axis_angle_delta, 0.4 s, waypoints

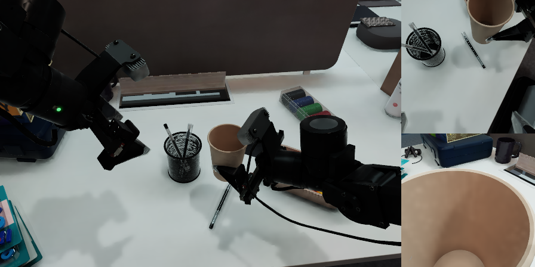R 346 -52 180, 58 75 -31, 79 -61 0, 61. L 309 113 303, 29 -55 -79, -87 -49 2, 87. Camera -23 48 607, 72 -10 -69, -13 -99 0

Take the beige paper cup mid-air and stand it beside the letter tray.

right position: -0.9 -4.3 -3.9; rotation: 0.03 -0.03 -1.00 10.4; gripper: 5.9
left position: -0.4 0.8 0.1; rotation: -0.25 -0.11 0.96 3.0; gripper: 8.8
